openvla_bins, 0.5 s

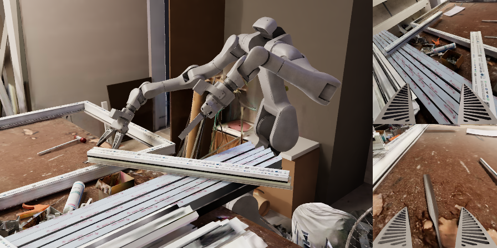R -430 129 2159, -49 84 -23, -72 -24 65, 119. L -11 39 1519, -68 72 13, 8 -10 99, 119. Camera 887, 0 -94 -34

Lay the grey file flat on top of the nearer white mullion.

127 135 129 128 128 128 252 128 128 128 128 128 128 255
